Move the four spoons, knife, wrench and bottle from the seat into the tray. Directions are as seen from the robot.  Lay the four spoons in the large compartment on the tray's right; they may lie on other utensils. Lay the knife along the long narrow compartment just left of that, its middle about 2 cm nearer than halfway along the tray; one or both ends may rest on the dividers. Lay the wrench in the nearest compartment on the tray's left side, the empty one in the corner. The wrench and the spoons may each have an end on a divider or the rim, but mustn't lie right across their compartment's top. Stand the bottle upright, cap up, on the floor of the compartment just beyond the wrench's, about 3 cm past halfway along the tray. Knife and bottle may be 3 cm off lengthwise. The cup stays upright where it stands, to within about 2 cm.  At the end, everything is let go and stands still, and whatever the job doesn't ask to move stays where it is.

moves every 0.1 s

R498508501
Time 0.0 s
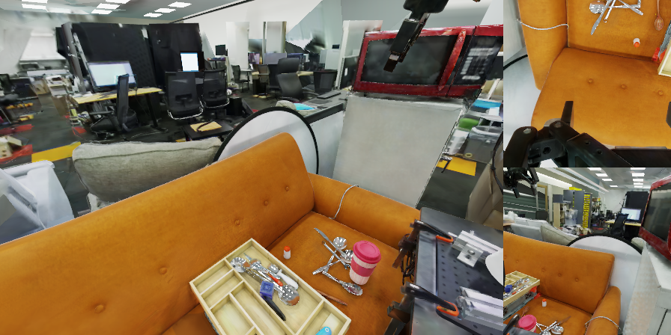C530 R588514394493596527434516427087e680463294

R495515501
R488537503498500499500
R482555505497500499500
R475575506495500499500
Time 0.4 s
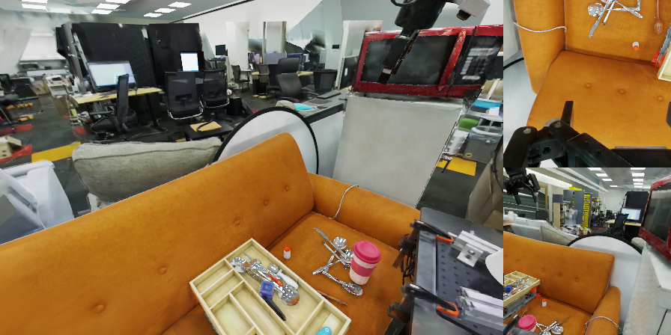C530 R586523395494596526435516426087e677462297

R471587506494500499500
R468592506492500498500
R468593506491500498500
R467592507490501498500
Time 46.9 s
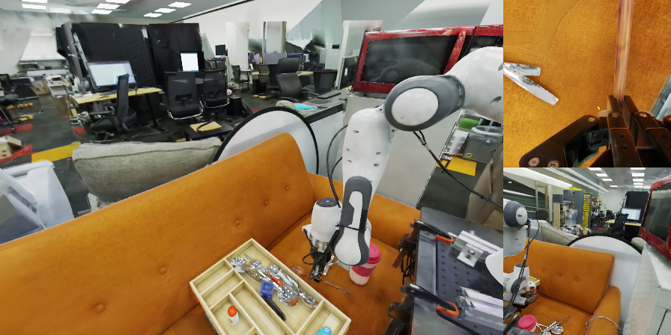C530 R556696367498599487452488413009e589528367

R498502502
R497501502
R498501502
R498501501
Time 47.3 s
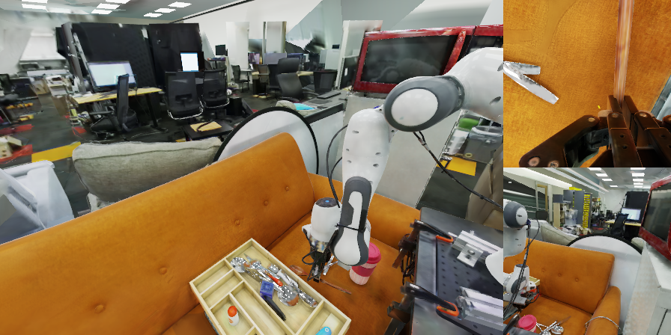C530 R555696367498599487452488413009e589529367

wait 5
R499492501500501500492
R498484502500502500492
R489464505499507499492
R480443507499511499492
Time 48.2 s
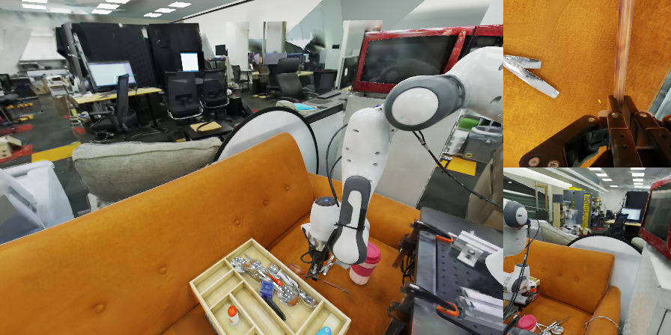C530 R553694369497599488451488414009e590526366

R467424508497518497492
R460412506495523495492
R452409504494526495492
R447412502494527495492
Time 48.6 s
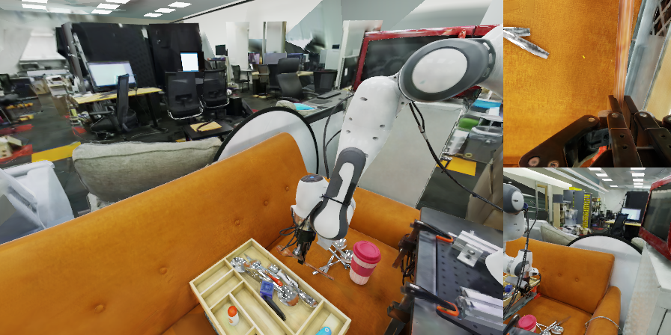C530 R538673374495599486435486425009e591512364

R439424500495524495492
R432435499496520496492
R428460495497514496492
R427482493497509497492
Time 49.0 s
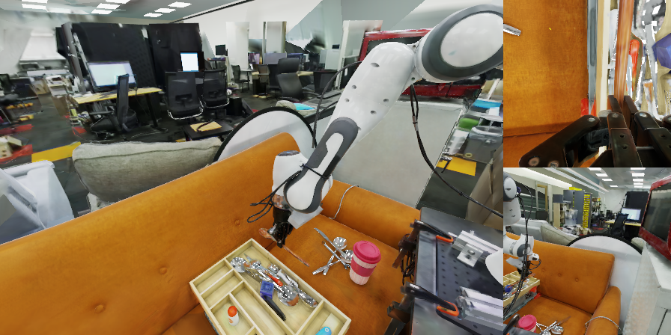C530 R517654375494599484424485436009e591504358

R443517494498506497492
R457546496498505497492
R476562498499505497492
R488567499499504498492
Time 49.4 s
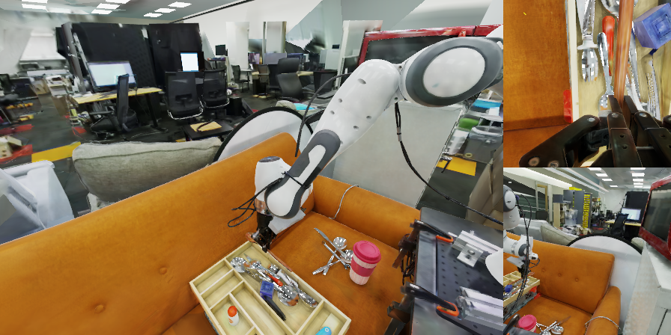C530 R506663374496598483423486438009e586515356

R493557499499504498492
R493545500500504500492
R491532500
R491524499
